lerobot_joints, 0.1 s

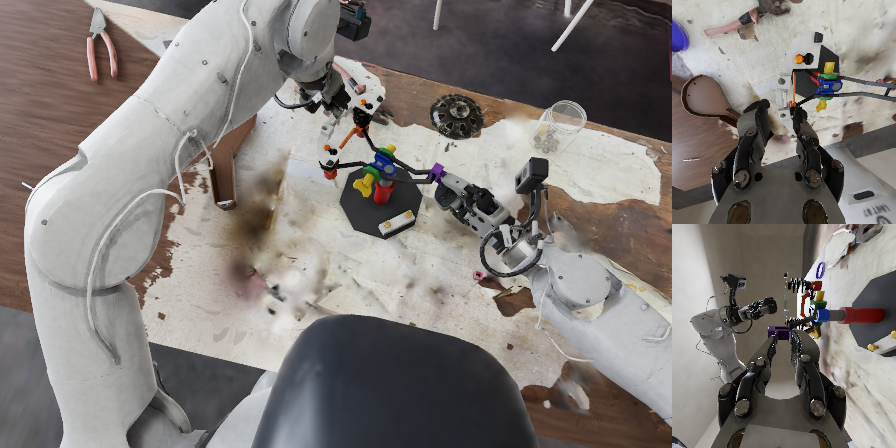R joints 23 -22 -27 -115 86 -11 8, 483 -91 237, 58 81 -5, 0 -6 -100, 21. L joints 133 77 -136 -53 -54 2 -76, 568 129 266, 20 -15 -97, -38 -92 6, 29. Camera 159 27 868, 31 7 -95, 22 -98 0
{"right_j1.pos": 23.5, "right_j2.pos": -22.4, "right_j3.pos": -27.0, "right_j4.pos": -115.2, "right_j5.pos": 86.4, "right_j6.pos": -10.9, "right_j7.pos": 8.4, "right_grip.pos": 18, "left_j1.pos": 132.7, "left_j2.pos": 77.3, "left_j3.pos": -136.2, "left_j4.pos": -52.5, "left_j5.pos": -53.8, "left_j6.pos": 1.5, "left_j7.pos": -75.9, "left_grip.pos": 24}

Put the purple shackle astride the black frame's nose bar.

{"right_j1.pos": 22.8, "right_j2.pos": -22.6, "right_j3.pos": -27.3, "right_j4.pos": -114.9, "right_j5.pos": 85.8, "right_j6.pos": -11.7, "right_j7.pos": 8.3, "right_grip.pos": 0, "left_j1.pos": 132.7, "left_j2.pos": 77.3, "left_j3.pos": -136.2, "left_j4.pos": -52.5, "left_j5.pos": -53.8, "left_j6.pos": 1.5, "left_j7.pos": -75.9, "left_grip.pos": 25}
